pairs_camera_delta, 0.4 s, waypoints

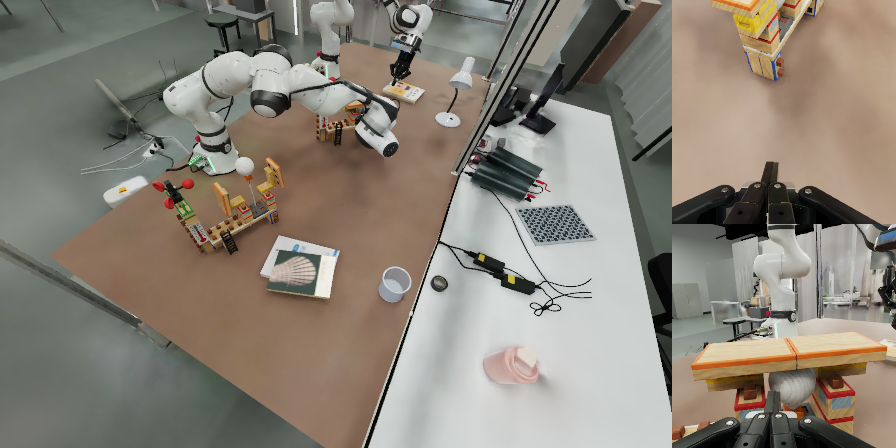R 131 -526 1277, -23 -69 68, 97 -14 18, 0. L 313 -763 1449, -40 83 39, -74 -54 40, 0. Camera 860, 6 -60 -80

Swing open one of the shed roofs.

R: position x=-1 y=-1 z=+0 rotation rx=+0.5 ry=+0.4 rz=+0.4 grip=-1 | L: position x=+0 y=+0 z=+0 rotation rx=+0.0 ry=+0.1 rz=+0.0 grip=-1
